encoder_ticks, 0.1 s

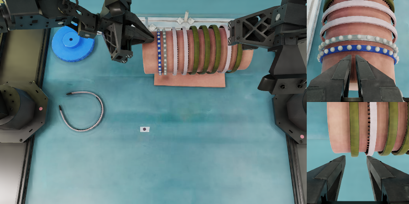R joints -9 -20 20 -20 83 -102, 119 -206 258, 36 6 -93, -6 100 5, 26. L joints 28 -5 31 111 -23 -98, 152 25 211, 5 -84 -54, -100 -6 -1, 0. Camera -149 2 690, 26 3 -96, 1 -100 -2
1944,1822,2281,1816,2989,892,26,2372,1987,2406,3305,1790,930,0

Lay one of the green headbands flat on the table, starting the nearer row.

1936,1849,2293,1819,2994,881,26,2372,1995,2414,3312,1789,927,0
